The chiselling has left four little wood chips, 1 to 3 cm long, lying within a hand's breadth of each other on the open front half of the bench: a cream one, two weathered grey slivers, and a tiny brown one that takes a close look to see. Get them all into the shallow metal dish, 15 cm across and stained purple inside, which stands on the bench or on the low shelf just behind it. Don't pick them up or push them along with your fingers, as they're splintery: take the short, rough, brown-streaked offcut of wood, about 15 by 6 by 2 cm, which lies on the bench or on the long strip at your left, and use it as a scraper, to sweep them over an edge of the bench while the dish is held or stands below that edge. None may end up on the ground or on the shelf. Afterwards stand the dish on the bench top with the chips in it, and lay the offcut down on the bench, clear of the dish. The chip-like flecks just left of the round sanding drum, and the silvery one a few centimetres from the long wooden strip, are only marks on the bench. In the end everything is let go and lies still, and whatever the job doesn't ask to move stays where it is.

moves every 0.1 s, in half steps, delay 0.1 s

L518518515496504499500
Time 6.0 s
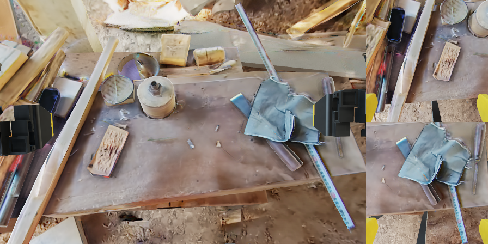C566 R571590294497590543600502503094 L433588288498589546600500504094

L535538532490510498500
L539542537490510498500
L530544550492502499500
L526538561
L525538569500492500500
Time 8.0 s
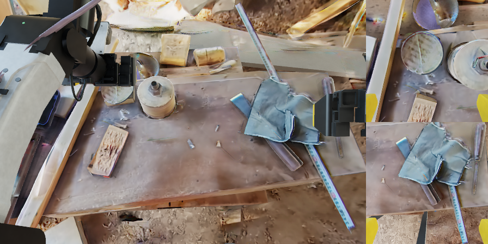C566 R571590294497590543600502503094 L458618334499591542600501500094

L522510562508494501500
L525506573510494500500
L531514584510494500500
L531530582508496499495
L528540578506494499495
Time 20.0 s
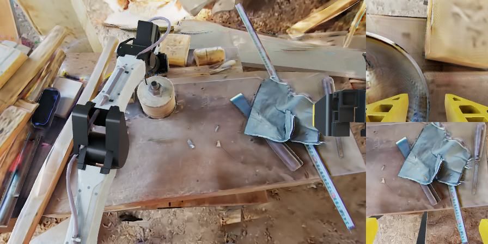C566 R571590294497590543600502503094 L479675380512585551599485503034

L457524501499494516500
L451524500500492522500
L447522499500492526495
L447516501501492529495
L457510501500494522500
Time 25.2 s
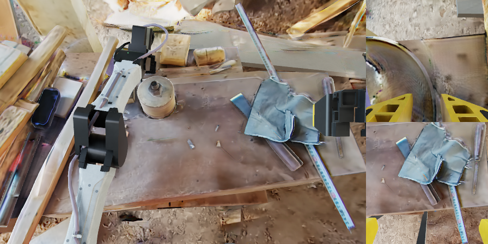C566 R571590294497590543600502503094 L463678388486578561599517501025

L497506495
L499502496
L500494500
L500490498
L502488498
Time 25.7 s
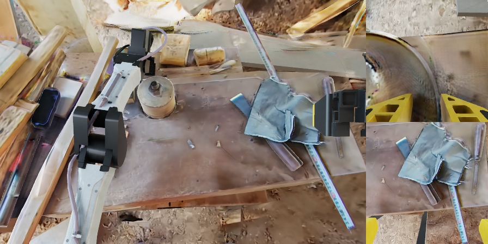C566 R571590294497590543600502503094 L462681388486578561599516501025

L500488498
L501488496
L501488496
L500488498
L502488500
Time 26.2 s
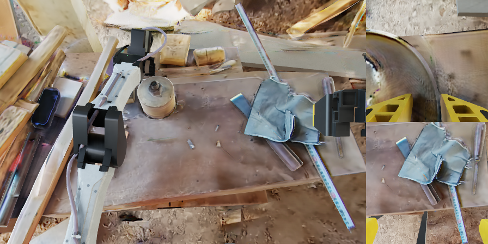C566 R571590294497590543600502503094 L462681387486578561599516501025

L502488500
L502488502
L502490502
L502488502
L503488505
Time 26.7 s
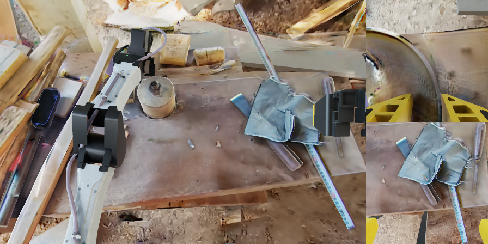C566 R571590294497590543600502503094 L462681387486579560599517501025

L503488505
L503488505
L503488505
L503490505
L503490505502500500475
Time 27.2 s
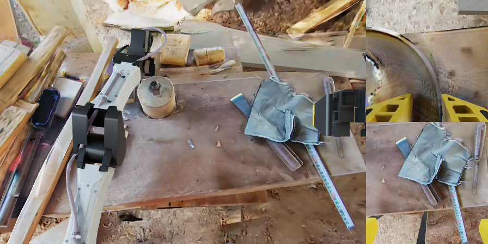C566 R571590294497590543600502503094 L462681387486579560599516501025

L501490504502500500475
L504510499499500496484
L509562483489502494492
L498560486490500500492
L496558485490498500492
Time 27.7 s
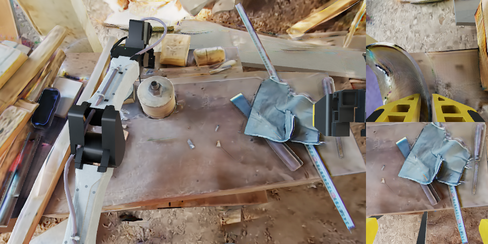C566 R571590294497590543600502503094 L463672390487575565599517501010

L498548486492498501492
L500536488492500499492
L504524487493500495492
L508514487493502493492
L516504488493502491492
L524494490494504487492
L536484490496504485492
L548474494497506481492
L552466494499504480492
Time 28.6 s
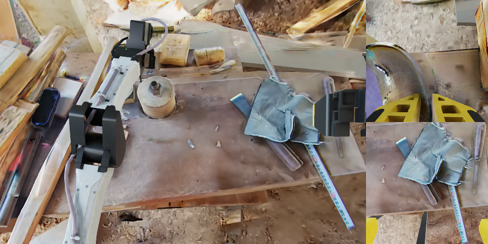C566 R571590294497590543600502503094 L463672389487576564599517501010

L557456497502504478492
L565450498504504478492
L573440498506504477492
L575430502508504479492
L569420501508504479492
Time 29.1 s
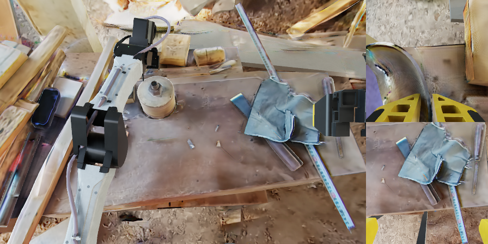C566 R571590294497590543600502503094 L468671387490578561599511501010

L562408506513504482492
L547402512518502489492
L535394512517500493492
L531384507515500492492
L531380509517500493492
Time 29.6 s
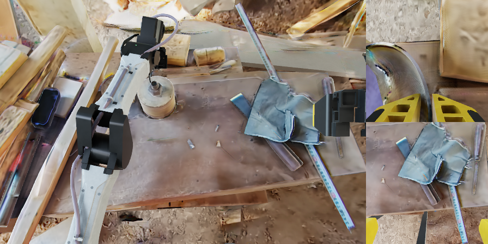C566 R571590294497590543600502503094 L476670385496580559600505500010

L528376515519500493492
L521378518521500495492
L517378521523500496492
L512378524523500498492
L512380524523500498492
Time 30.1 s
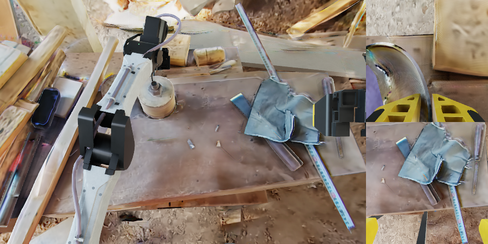C566 R571590294497590543600502503094 L478669383497582557600503501010

L512378526525502498492
L508396524522502500492
L505408517520500501492
L502416512516500501492
L499438508512500502492
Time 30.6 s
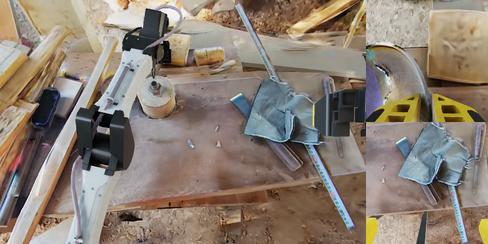C566 R571590294497590543600502503094 L480658386500577564600500500010

L495472503
L494508499
L495526495493500503492
L496522497
L498518500
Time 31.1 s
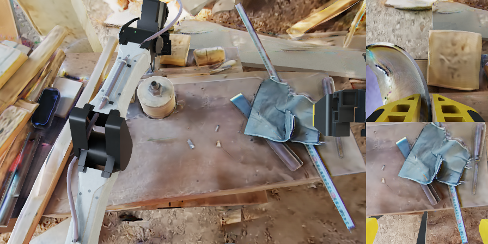C566 R571590294497590543600502503094 L480652386499575566600501500010

L499516506
L500528502
L500530500
L498526500
L498512498
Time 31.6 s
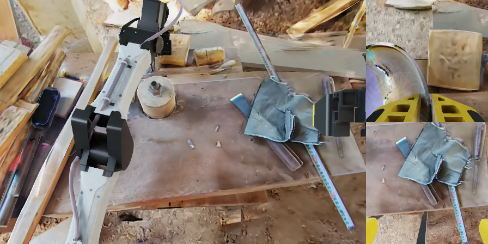C566 R571590294497590543600502503094 L480655387499576565600501500010

L502494500
L502486502
L502492500
L500504498
L501506496
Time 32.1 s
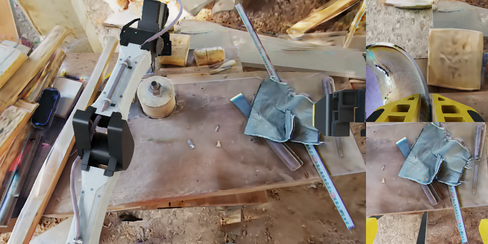C566 R571590294497590543600502503094 L480653387499575566600501500010

L499506496
L499506496
hold
L502482502
L501478504
L501478504
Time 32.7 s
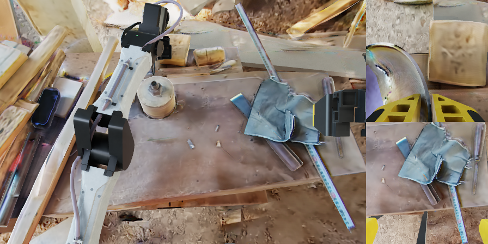C566 R571590294497590543600502503094 L480657386499577564600501500010

L505446497508502501492
L510414489510502504492
L504382476511502510492
L503358470512500514492
L492372440505502521492
L481396416495504528492
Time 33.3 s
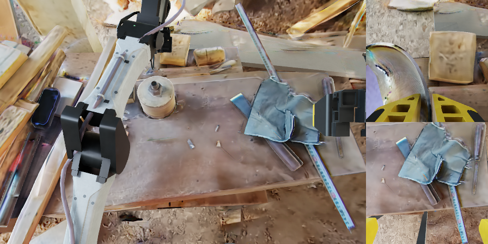C566 R571590294497590543600502503094 L480642382497574567600505499010

L472430408493506529492
L471448416495508532492
L472460422495510530492
L476470421493514529492
L479474418494514527492
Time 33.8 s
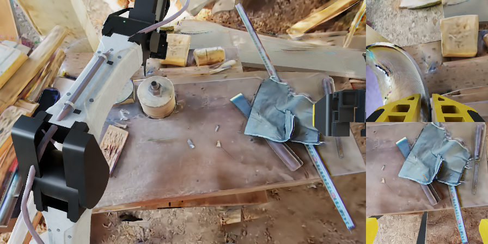C566 R571590294497590543600502503094 L476628364489576564598521492010

L481474416495516528492
L486478439496512522492
L492486438497514520492
L496498428497516518492
L498506413495520517492
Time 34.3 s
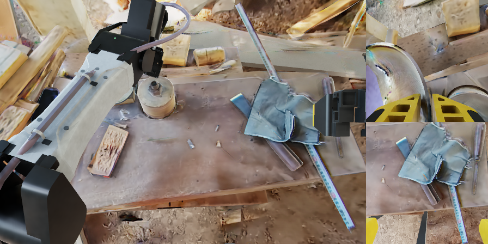C566 R571590294497590543600502503094 L474625349485577563593532482010

L500498437498516512492
L506496440501518508492
L513502435501522506492
L517512420499526506492
L525510419500528502492
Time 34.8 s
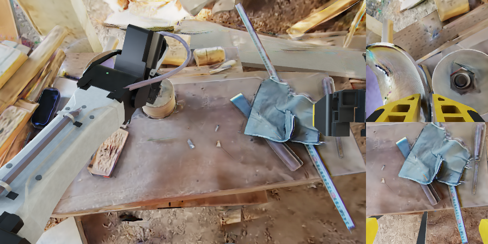C566 R571590294497590543600502503094 L475625334489576565588538471010

L530510418500530500492
L529514420498530500492
L533520420498530502492
L535526421496530501492
L536530419496532501492
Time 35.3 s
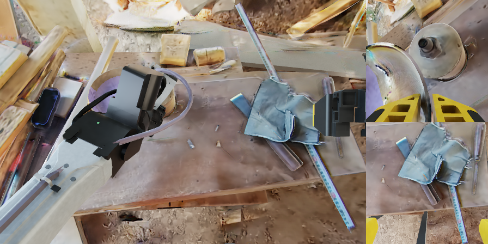C566 R571590294497590543600502503094 L480626316503574567580538454010

L525524445496522501492
L527526448496522501492
L532534442496524501492
L537542425496528501492
L527532446496520501492
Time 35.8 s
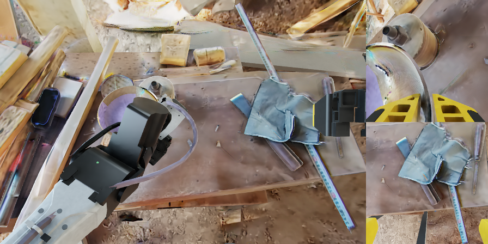C566 R571590294497590543600502503094 L486630302513575565571538442010

L529532446496520501492
L532536442496522501492
L536544427495526503492
L525534449496518501492
L526534450496518501492
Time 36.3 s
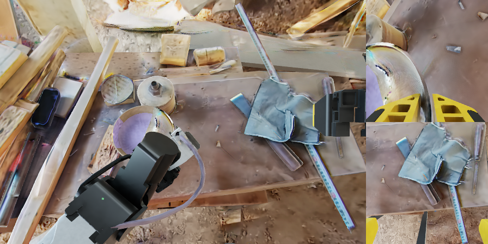C566 R571590294497590543600502503094 L492635291522575562563538432010

L531534446498520502492
L530538440498520502492
L525534449498516502492
L517530458498512502492
L514526466498508502492
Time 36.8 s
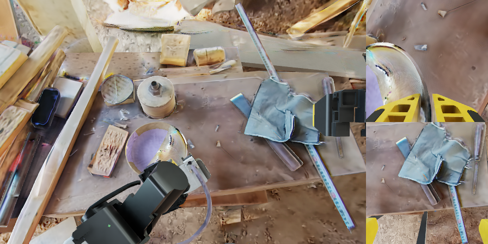C566 R571590294497590543600502503094 L498640281531574559553538424010

L509524471498506502492
L508520477
L505520481498502502492
L500516488
L498516489
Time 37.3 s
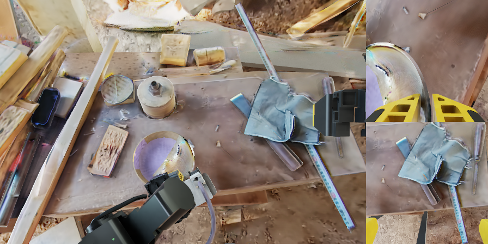C566 R571590294497590543600502503094 L501642275536574557547538421010

L502516488500498502492
L505518485500500502492
L500518486
L497516491
L496512497
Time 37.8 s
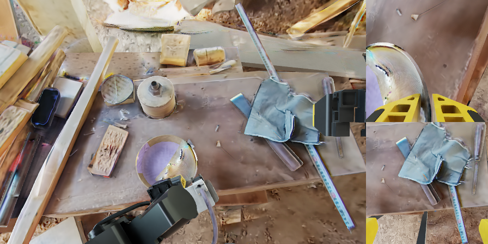C566 R571590294497590543600502503094 L502643273537574557546539420010

L494512499
L494512499
L494512499
L494512499
L496512499
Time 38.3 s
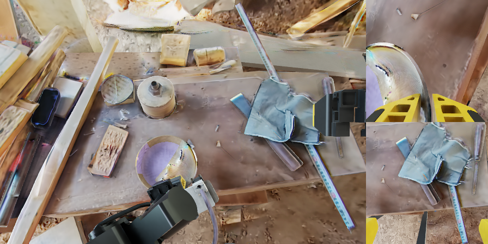C566 R571590294497590543600502503094 L502643273536574557546539420010

L498510498
L498508498
L498508498
L498506500
L498504500
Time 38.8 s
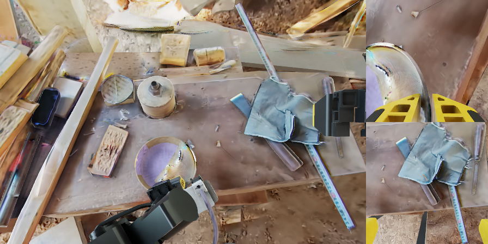C566 R571590294497590543600502503094 L502644273535574557547539421010

hold
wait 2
L512502476500512500492
L525504449500524500492
R471510503498494500500 L531502436500530498492
R444522505496486501500 L530494438501530496492
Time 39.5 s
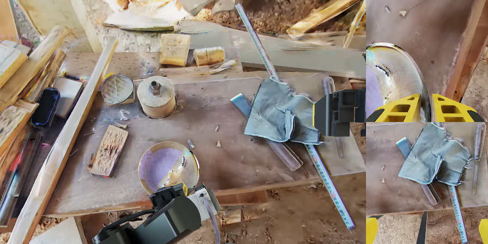C566 R570590294497590543600502504094 L505646267539575553539539417010

R424532506492482501500 L530494440501528496492
R447526501494490501500 L521496457500522498492
R449524512 L519498457500522498492
R444530521496504497500 L522498451500526498492
R431536525496506497500 L526498439500530498492
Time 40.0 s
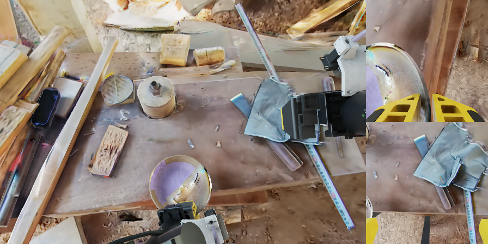C566 R556594297491591541599503516094 L509647257547575547527538412010

R433540527494512497500 L528496438500530498492
R434540530494514497500 L528496438500530498492
R436538530497516495500 L528498440500530498492
R436538530499516496500 L526498439500530498492
R434538530499514496500 L526498439500530498492
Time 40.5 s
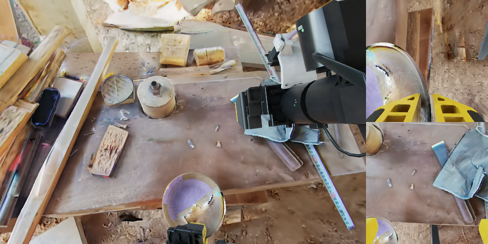C566 R539600303492591540599502515094 L514648245555575537509538408010

R434538530499514496500 L528498440500530498492
R460528522499512496500 L521500459500522498492
R458522521500512498500 L510516461499520504492
R447516524504512499500 L505530458499522508492
R426520528506510499500 L502544450498524512492
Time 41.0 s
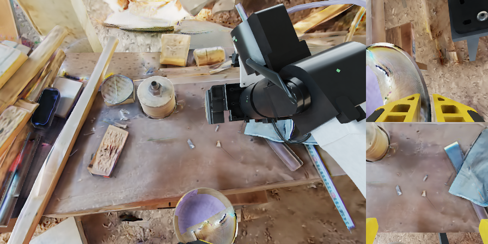C566 R529607307495592538599501511094 L518649236559575529497539408010

R448512522506508499500 L502530462499520508492
R450510520506510501500 L500534476499514506492
R442510521506512501500 L500542488500508502492
R421518522506510501500 L496558489499508506492
R444516517504510501500 L491544490499508508492
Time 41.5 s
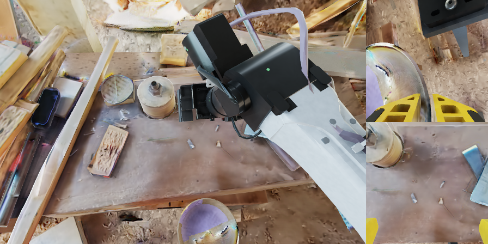C566 R514613310495592538600501510094 L518659232558578525488538408010

R447514514506512501500 L493542491499506506492
R439510514508514503500 L499542494500506502492
R421518511508512503500 L493556493499506506492
R442516509504510503500 L489542494499506506492
R445518503504512503500 L491540494499504506492
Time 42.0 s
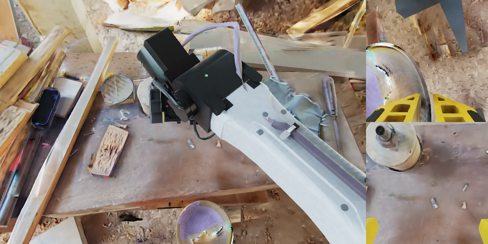C566 R502618310496592538600502507094 L516668231556580524486538408010

R439516502505514505500 L497542495
R421522497505516505500 L495556495499504504492
R443518501506514503500 L488544496499504506492
R446520495505516505500 L502520511500500498492
R442520493505518505500 L522494524501496484492
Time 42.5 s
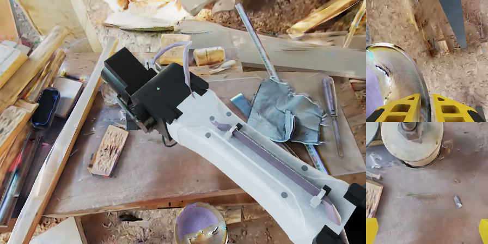C566 R490624308496593537600503502094 L515676231555580524485537408010

R425524486505518507500 L533488534500496478492
R443522491503514505500 L516496525500498488492
R447522487503516505500 L501504520
R441520486505520507500 L499504520
R429526478505520509500 L502500527
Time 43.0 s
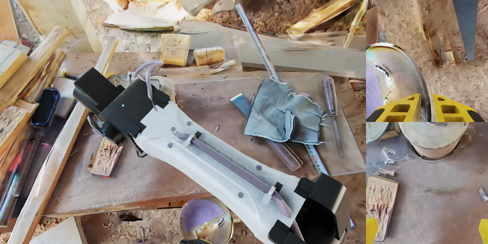C566 R479629304496593537600506494094 L519675237562574527493539408010

R446522481503516505500 L503500517500506498492
R448524483503520507500 L506498515498510498492
R444522485503524509500 L505500517498510498492
R440524480503524509500 L503500519498510500492
R445528477501524506500 L506500513500512500492
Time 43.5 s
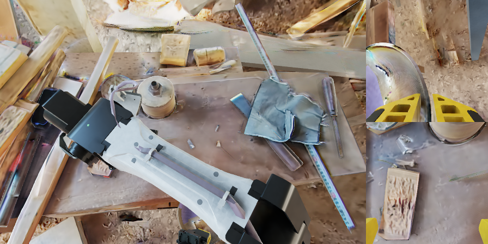C566 R465635298495593536598512484094 L518675243562574528494539408010

R456524483501522504500 L509498510500514498492
R463518488503520505500 L511498508500512498492
R471514491503518505500 L511496508499510496492
R475512492504514503500 L513494506499510496492
R479510494504512501500 L513494506499510496492
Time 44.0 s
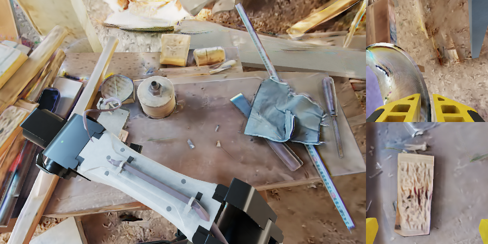C566 R458639295495594535595515474094 L518676245562574525491539408010

R486508498504508501500 L514494502501508496492
R488508498504508499500 L516492503501508496492
R488510498504508499500 L516492503501508496492
R485512495504508499500 L515492505501508496492
R483514493502508498500 L517492507499506496492
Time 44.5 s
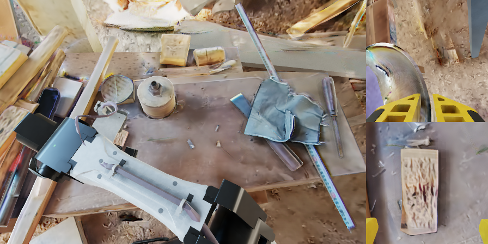C566 R456640294495594535594516471094 L517676245562574524489539408010

R487510496504506499500 L517492507499506496492
R492506501504506499500 L517492505499506496492
R496504501504504499500 L518492503501506496492
R495502503 L518492503501506496492
R497504504 L518492503501506496492
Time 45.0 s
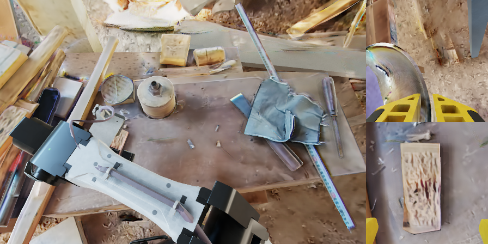C566 R454641293495594534593516468094 L517676246562574524489539408010

R497504504 L518492503499504496492
R498504502 L516492503
L512494502
L506498501
hold
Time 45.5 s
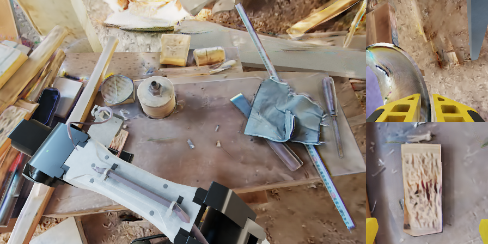C566 R454642293497593536593516468094 L519675246564574522488538408010

hold
hold
hold
R486522514
R471540528
R473546528499502496500
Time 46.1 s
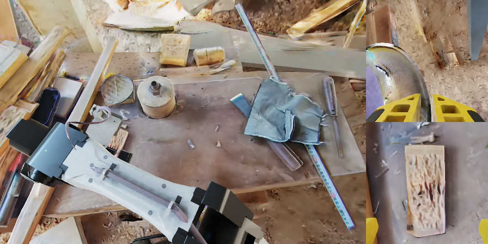C566 R451643295495593537593517468094 L520675246564574522487538408010

R501548518496500487500
R516536511496500487500
R523526510496500487500
R520518511495498491500
R512520516
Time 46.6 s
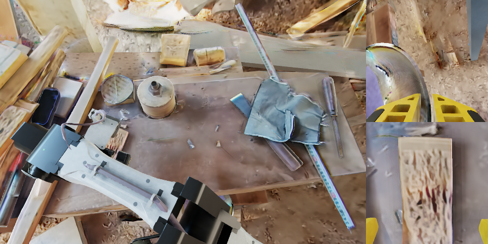C566 R451651295503594534594509467094 L520675246564574522487538408010

R509520520
R509524520498500498500
R505522519
R505518519
R505520517500498500500
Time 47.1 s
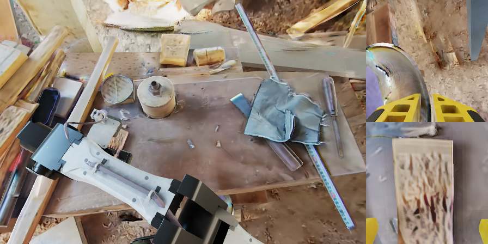C566 R451654296504594533594508467094 L520675246564574522487538408010

R503522521
R510520516
R514518510
R513516510
R513514510
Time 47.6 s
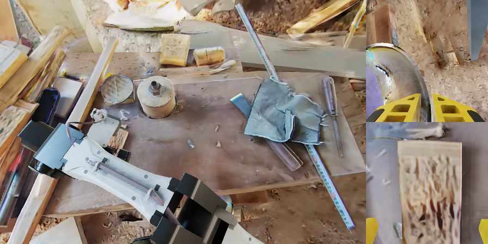C566 R450656297502594534594509468094 L520675246564574522487538408010

R513514510
R513514510
R513514508
R510512504
R502506498
R501502496
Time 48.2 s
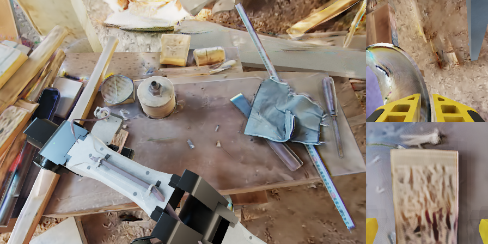C566 R452657299504594534594508468094 L520675246564574522487538408010

hold
hold
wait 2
R498498498500500502460
R498498498500500502460
R498496498500500502460
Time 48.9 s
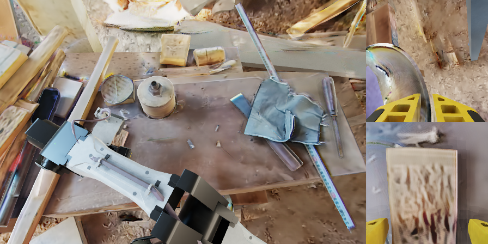C566 R452658299504594533594507468058 L520675246564574522487538408010

R498492498500500502460
R498492500500500502460
R498492500500500502460
R498492500500500502460
R503468494501500504490
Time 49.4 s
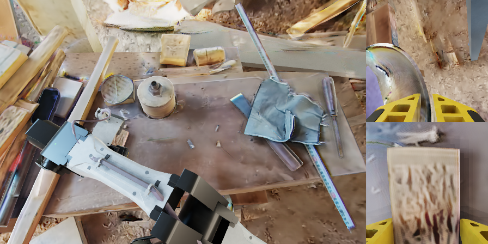C566 R452658299504594533594507468057 L520675246564574522487538408010

R510442491
R537436486500496500490
R557432487500492498490
R563430488500490498490
R552438504503478505490
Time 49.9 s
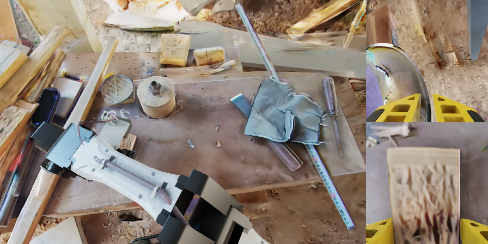C566 R459655294508595530595501470057 L520675246564574522487538408010

R544452515505468507490
R544462517505458505490
R544464513504454503490
R543462511504450503490
R543460511503450505490
